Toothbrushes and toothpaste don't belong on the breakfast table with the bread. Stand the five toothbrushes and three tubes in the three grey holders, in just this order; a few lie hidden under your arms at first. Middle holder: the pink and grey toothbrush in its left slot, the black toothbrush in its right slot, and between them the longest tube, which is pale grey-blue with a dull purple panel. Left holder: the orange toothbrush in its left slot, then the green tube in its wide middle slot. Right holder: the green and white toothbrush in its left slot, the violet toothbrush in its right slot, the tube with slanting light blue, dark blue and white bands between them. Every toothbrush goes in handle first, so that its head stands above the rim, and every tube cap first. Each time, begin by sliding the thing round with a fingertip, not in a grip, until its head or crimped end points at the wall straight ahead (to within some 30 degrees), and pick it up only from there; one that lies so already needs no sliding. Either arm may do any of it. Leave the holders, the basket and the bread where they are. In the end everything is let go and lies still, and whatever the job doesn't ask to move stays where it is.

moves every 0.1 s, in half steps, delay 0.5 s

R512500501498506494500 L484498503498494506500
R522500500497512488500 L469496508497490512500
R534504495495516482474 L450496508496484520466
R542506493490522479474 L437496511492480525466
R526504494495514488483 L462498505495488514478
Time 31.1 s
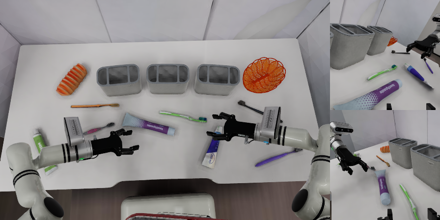C573 R537696295414545525537519591062e580640232 L472702283587542526542463417061e430642227

R525504492495514488461e499508464 L462500507495486516467
R544502497490522479463e501508458 L443498510490480523471e502506472
R534500499495514486476 L462498507493488515484e490504475
R532502498493514487500 L456500507493486517500
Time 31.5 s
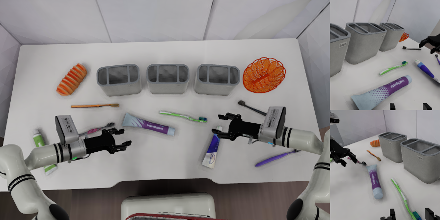C573 R543696296423554532548518586046e578643226 L463701285579552532554467423041e433644223

R546502498488522481500 L437502511488478525500
R552500496486524477500 L433502515486478527500
R552502494482524477500e519496481 L437506513484478525500e486498495
R552498498482524479500e529494486 L437506515484478525500e478496498
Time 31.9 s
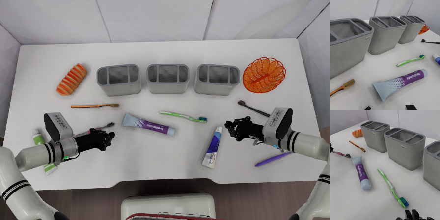C573 R550696295434564538560516578002e576645219 L454701287568564537566470431000e435645219

R564498499484526477500 L431508513482478525500
R560498497482526479500 L433510511480478524500
R552496498481524481500 L441508515480478524500
R554494500481522481500e534484529 L445512514480478522500e474486528
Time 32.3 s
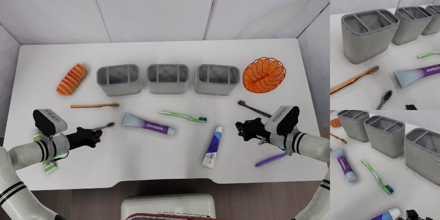C573 R559696295449576541574514566000e576645217 L442701289550577539580476444000e434645218

R554492500481522481500e539480533 L449514514477480520500e466482533
R562490499479524484500 L445516512475478520500
R558490500477524486500 L449516514475478520500
R556490502477524486500 L459518513475480516500
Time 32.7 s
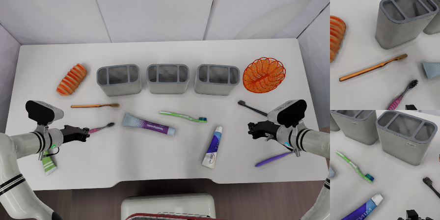C573 R571696294469587538587510548000e580644217 L429703292530589534591483463000e430644221

R552490502477522488500 L465516513477480514500e470462554
R532492504487514493500 L477506512487490509500e468472531
R528490504490512495500 L479504510490494507500
R530494498486514495500 L482508505488490507500
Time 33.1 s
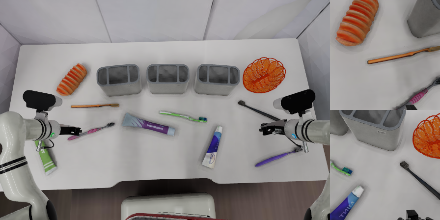C573 R582695293485595527595507530000e586640225 L419707293513597520598491482000e426640229

R532490504488512495500 L489506509490490505500
R522494502490510497500 L491504509494494504500e486478523
R518494501492508497500 L494500506e483484509
R516494501494506496500 L496496504
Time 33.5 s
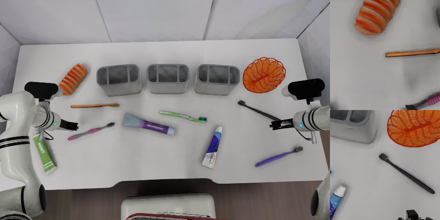C573 R591694293494599515599503516000e589635234 L414711294504600507600497494000e422634238

R514496501494506498500e515482511 L496498502
R512498501494506498500e517482511
R514496503496506498500
R512496503496506498500
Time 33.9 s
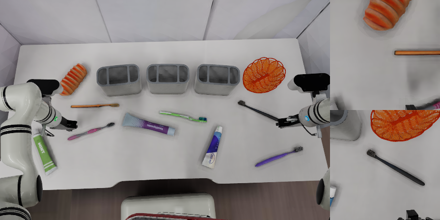C573 R596693293498600507600502507000e590631240 L412713295500600500600500499000e421631242

R510496501496504498500
R506496502 Le490494501
Le490494501
hold
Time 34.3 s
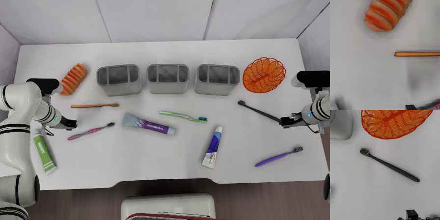C573 R598692293499600502600501503000e592628242 L412712295500600500600500499000e420630243

hold
hold
hold
hold
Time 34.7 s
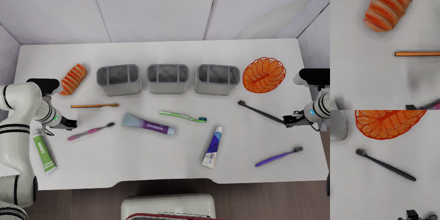C573 R600692293500600500600500500000e593626244 L412712295500600500600500500000e419630242

hold
hold
hold
L500504500
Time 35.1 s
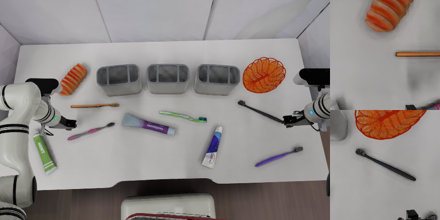C573 R600692293500600500600500500000e593626244 L411712295500600500600500499000e419630242

L500508500
L500510500
L502510500
L504512502
L506512502
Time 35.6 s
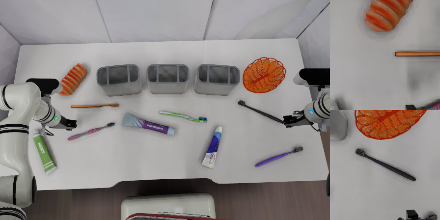C573 R600692293500600500600500500000e593626244 L411713295500600501600500500000e419630242

L506508502
L506508502
L504510502
L504510502
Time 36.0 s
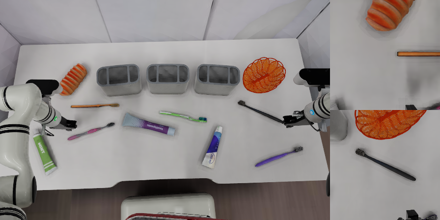C573 R600692293500600500600500500000e593626244 L411715295500600500600500500000e419630242

L504506502
L506508502
L506510504
L506512502
